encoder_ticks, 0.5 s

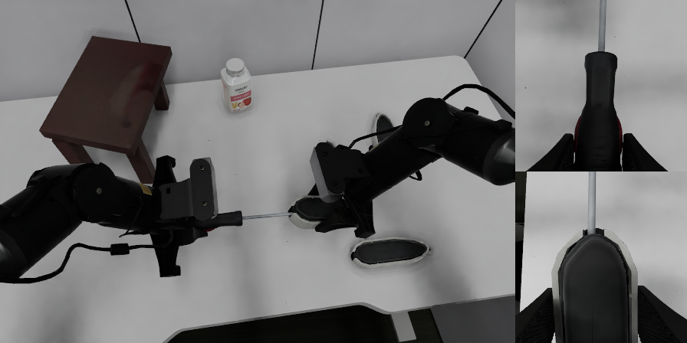R joints 18 95 -61 36 58 -91, 272 -97 153, -2 52 -85, 100 1 -2, 50. L joints -29 84 -55 -23 44 79, 269 93 166, 20 -44 -88, -98 0 -22, 32. Camera 29 29 693, 52 -6 -86, -11 -99 0
2253,3134,1354,2459,2702,1015,50,1717,3005,1417,1784,2546,2947,32

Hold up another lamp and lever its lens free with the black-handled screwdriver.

2215,3139,1395,2557,2690,908,35,1769,3008,1484,1607,2491,3126,18
